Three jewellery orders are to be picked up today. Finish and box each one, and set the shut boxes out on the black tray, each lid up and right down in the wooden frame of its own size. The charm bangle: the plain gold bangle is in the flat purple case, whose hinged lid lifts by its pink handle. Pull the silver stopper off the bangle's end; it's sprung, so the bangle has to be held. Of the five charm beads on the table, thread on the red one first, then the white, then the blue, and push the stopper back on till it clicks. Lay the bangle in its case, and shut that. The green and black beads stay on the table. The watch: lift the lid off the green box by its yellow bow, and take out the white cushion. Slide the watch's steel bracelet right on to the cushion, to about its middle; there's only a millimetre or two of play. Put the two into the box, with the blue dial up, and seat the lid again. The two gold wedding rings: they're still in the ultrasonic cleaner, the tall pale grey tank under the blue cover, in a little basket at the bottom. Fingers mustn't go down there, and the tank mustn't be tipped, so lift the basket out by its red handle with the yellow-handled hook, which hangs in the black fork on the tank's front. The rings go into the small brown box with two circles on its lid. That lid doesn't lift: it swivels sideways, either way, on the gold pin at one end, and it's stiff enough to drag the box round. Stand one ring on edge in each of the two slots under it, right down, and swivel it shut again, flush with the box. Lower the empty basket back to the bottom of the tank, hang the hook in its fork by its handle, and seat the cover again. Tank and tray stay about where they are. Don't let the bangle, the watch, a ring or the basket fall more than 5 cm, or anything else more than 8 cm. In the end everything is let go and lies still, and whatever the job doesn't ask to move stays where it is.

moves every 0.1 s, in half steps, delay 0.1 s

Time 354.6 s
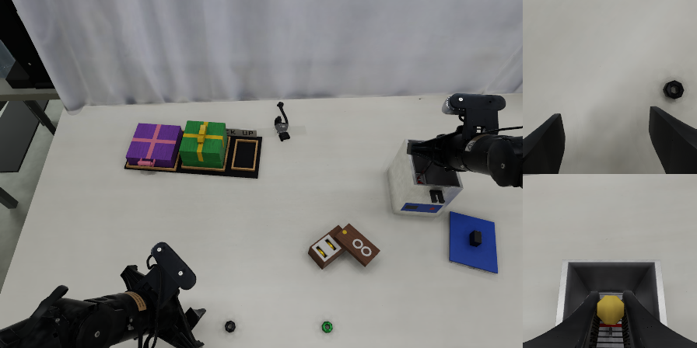C556 R585628351507575565599500489014 L471649287533588534572500431055

R505514512
R507508528
R510500542500502500490
R510494548
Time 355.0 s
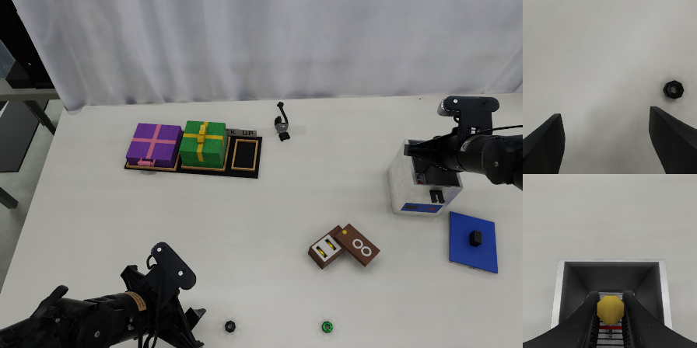C556 R586631354507576564599500490014 L471649287533588534572500431055

R508474530
R507456514
R506426502
R506400498
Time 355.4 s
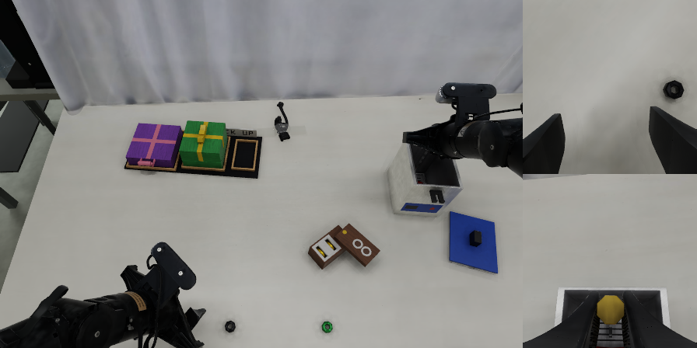C556 R586628358507577563599500489014 L471649287533588534572500431055

R506368494
R504348492
R498368458
R492394422
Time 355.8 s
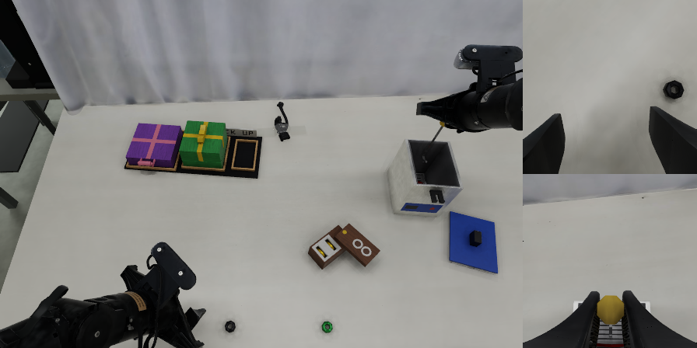C556 R586610358508576564599500489014 L471649287533588534572500431055

R488440384
R487474364498498500490
R483502355
R483510359
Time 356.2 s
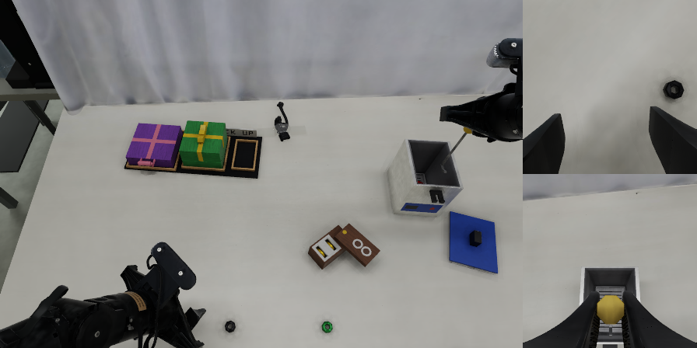C556 R584600336507577563599499489014 L471649287533588534572500431055

R489546406
R495580450
R499608488
R500614502
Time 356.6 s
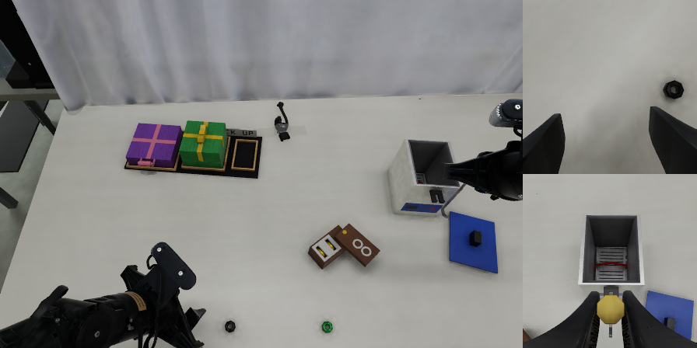C556 R583609324507577563599499490014 L471649287533588534572500431055

R501596514
R501582518
R503558518
R503542516
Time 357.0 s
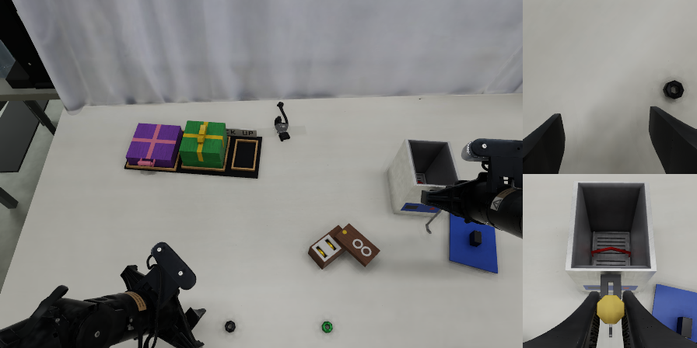C556 R583626325507577564599499490014 L471649287533588534572500431055

R505522512
R504510506
R504504502
R504504500
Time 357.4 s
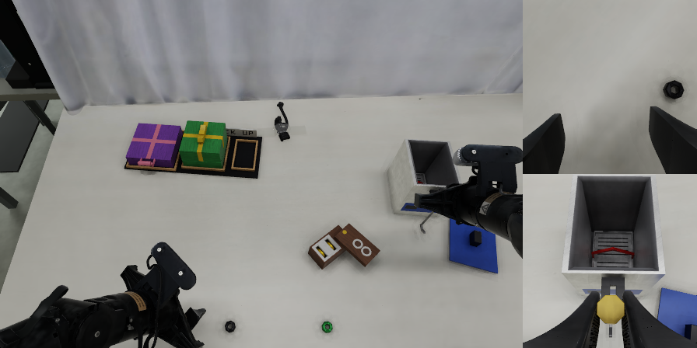C556 R583629327507576565600500490014 L471649287533588534572500431055

R504504500
R504504500
R504502500
hold
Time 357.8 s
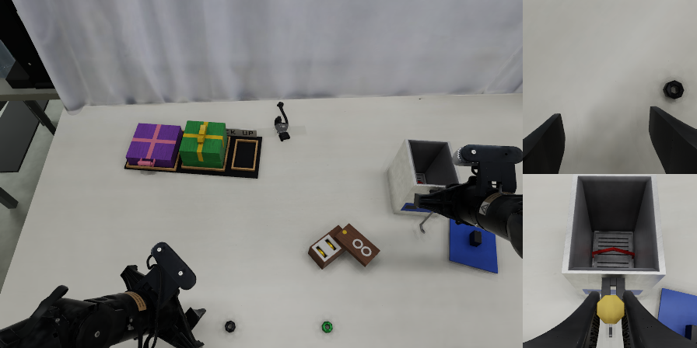C556 R583630327507576565600500490014 L471649287533588534572500431055

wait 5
R500502504
R501502510
R501500514
R501496518
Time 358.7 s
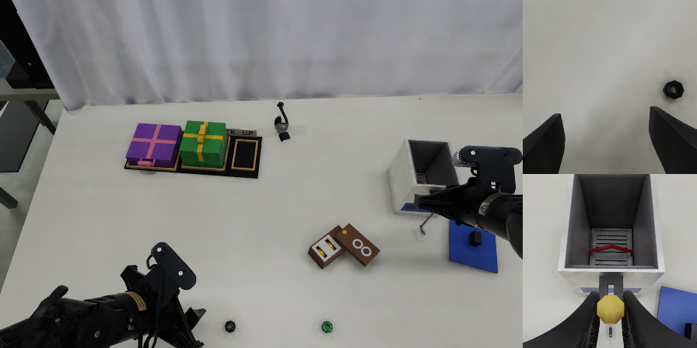C556 R583631327507577564599499490014 L471649287533588534572500431055

R501490518
R501490514
R501490510
R498490508
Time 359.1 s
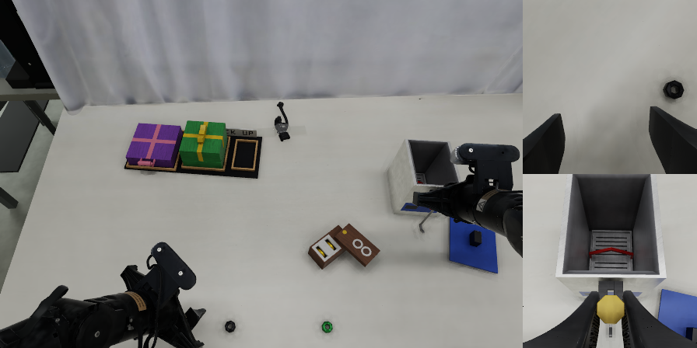C556 R583631328507577563599499490014 L471649287533588534572500431055

R498490508
R498490508
R498492506
R498494502
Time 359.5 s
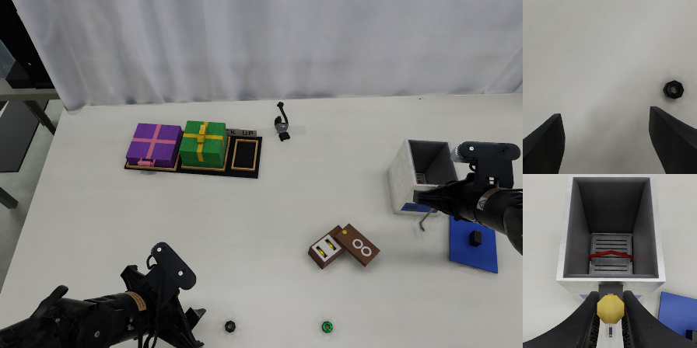C556 R583631329507576564599499490014 L471649287533588534572500431055

R498496502
R500498500
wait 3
R500502504
R501504510
R501506516
R503508518
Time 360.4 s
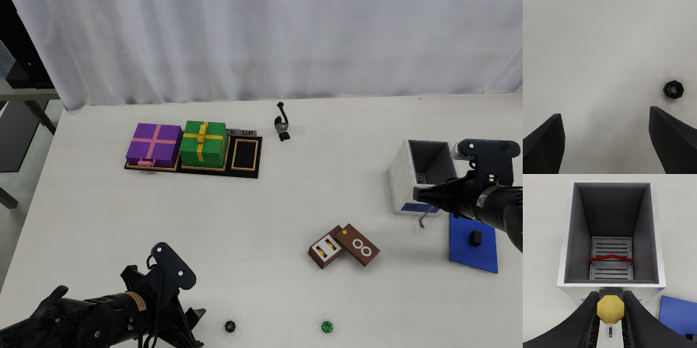C556 R583630330507576564599499490014 L471649287533588534572500431055

R503504514
R502502508
R500508504
R500518504
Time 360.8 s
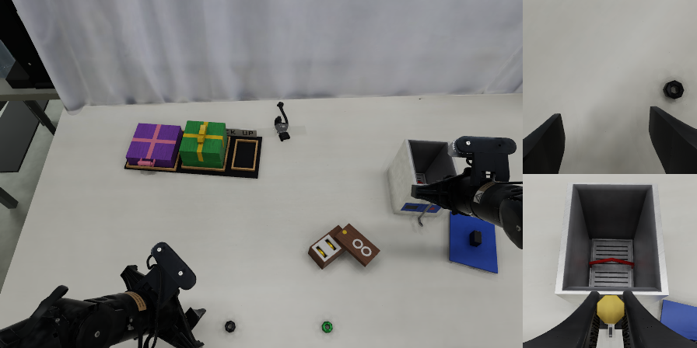C556 R583631332507576564599499490014 L471649287533588534572500431055

R500516504
R500514500
R500510496
R500510496
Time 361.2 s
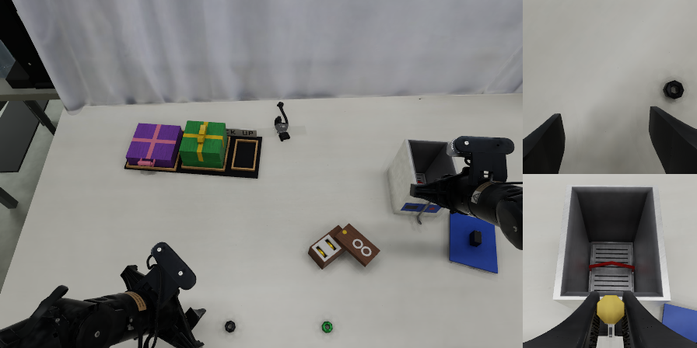C556 R584632333507576565599499490014 L471649287533588534572500431055

R500510494
R500510494
R500510496
R500506496
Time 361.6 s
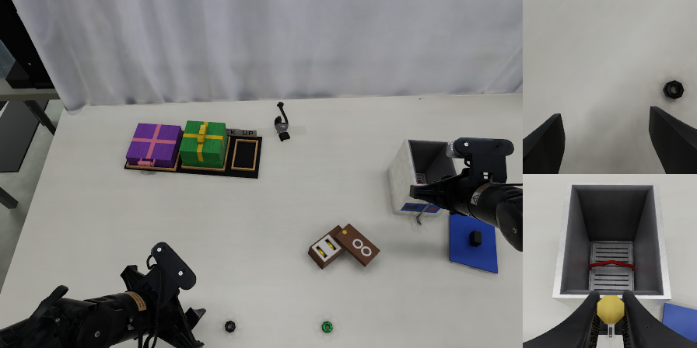C556 R584633332507576565599500490014 L471649287533588534572500431055

hold
hold
hold
R500500500498500500516
R500500500498500500516
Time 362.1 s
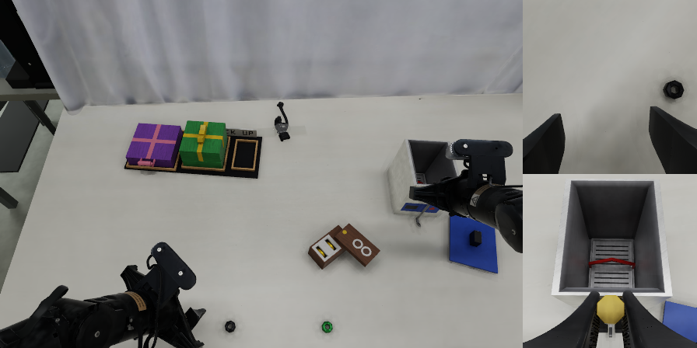C556 R584633332507576565599500490017 L471649287533588534572500431055

R497482484498500500513
R494466470
R509476441492504500500
R526496421484506503500
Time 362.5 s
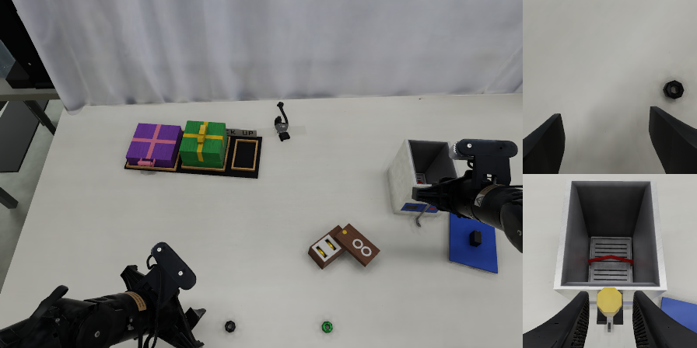C556 R584630330507576564599499490029 L471649287533588534572500431055

R553542431472514505500
R578572450464522508500
R590590467464524508500
R595598473466524508500
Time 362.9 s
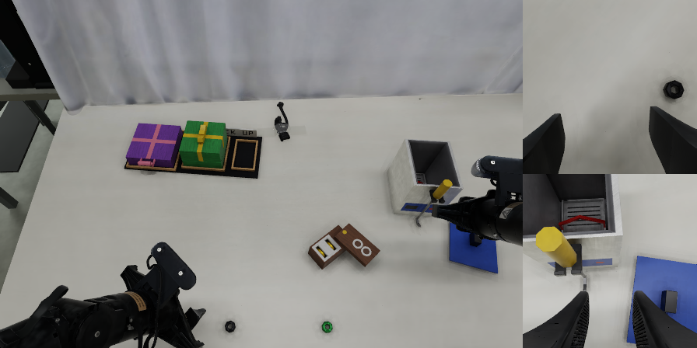C556 R593637320510585552598500481029 L471649287533588534572500431055

R583580482474520507500
R571564488480516507500
R542534496488510505500
R520514501494504502500
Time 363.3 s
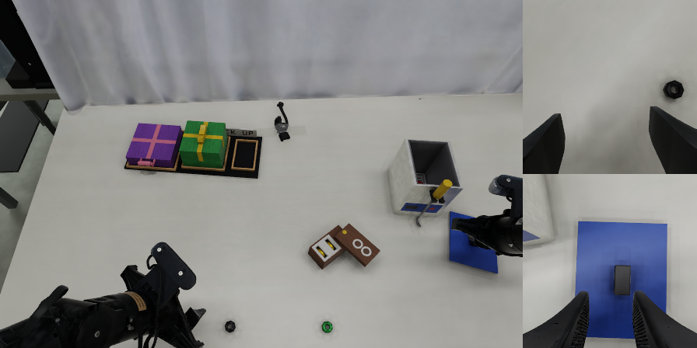C556 R606651315512592537595500470029 L471649287533588534572500431055

R504500504
R502496504
R502496504
R502496504
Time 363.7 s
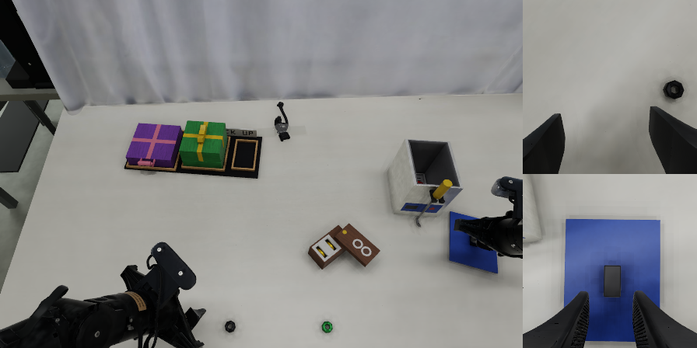C556 R607652315512593536595500469029 L471649287533588534572500431055

R502498502
hold
hold
hold
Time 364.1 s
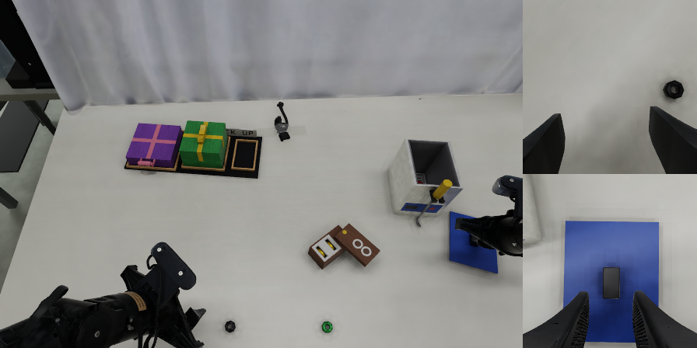C556 R607652316512593535595500469029 L471649287533588534572500431055

hold
R504520508
R507542516500502500500
R509552522
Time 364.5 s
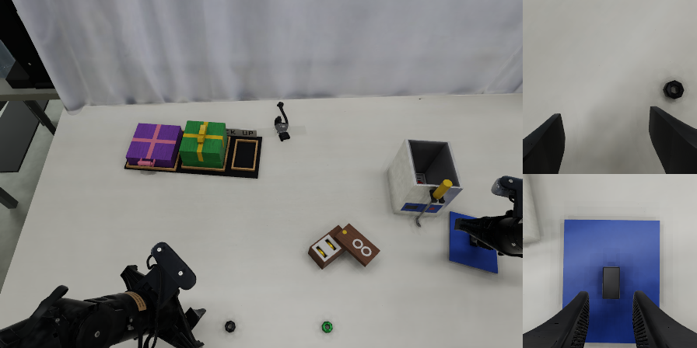C556 R608654316511593534595500469029 L471649287533588534572500431055

R509548526
R507528520506502498500
R505510514506502498500
R503500510
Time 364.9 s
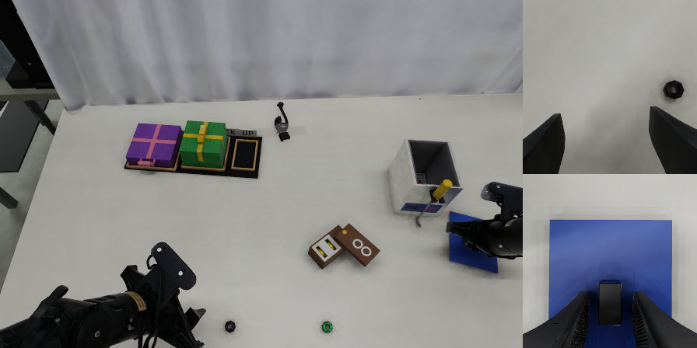C556 R608661318511593534595500468029 L471649287533588534572500431055

R502498506
R500498504
R500498504
hold
